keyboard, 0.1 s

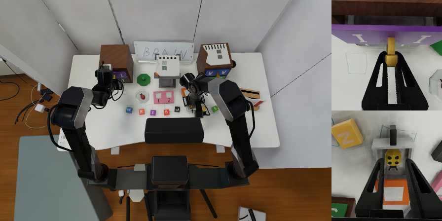R 141 933 341, 0 100 0, -98 0 -18, 30. L -275 862 457, -1 70 72, 100 0 1, 14. Camera 983, 0 95 32, 100 0 0

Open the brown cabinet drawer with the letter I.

R> f1 e4 L> s13 x14
